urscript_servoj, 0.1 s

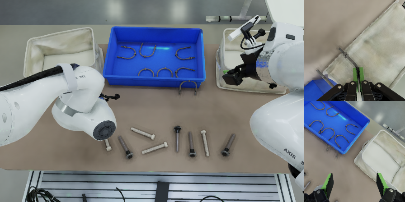R joints 14 -42 8 -151 -3 148 -12, 445 -233 291, 64 16 -75, 53 -80 28, 86. L joints 2 -4 -30 -148 99 133 89, 517 298 68, 75 44 -49, -1 75 67, 5. Camera -1 0 853, 49 3 -87, 2 -100 -2
servoj([0.2485, -0.7346, 0.1459, -2.6324, -0.0489, 2.5850, -0.2107]) # right
rq_move(2) # right
servoj([0.0405, -0.0696, -0.5150, -2.5851, 1.7290, 2.3276, 1.5450]) # left
rq_move(240) # left

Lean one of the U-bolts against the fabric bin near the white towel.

rq_move(0) # right
servoj([0.0402, -0.0502, -0.5161, -2.5795, 1.7404, 2.3150, 1.5325]) # left
rq_move(255) # left
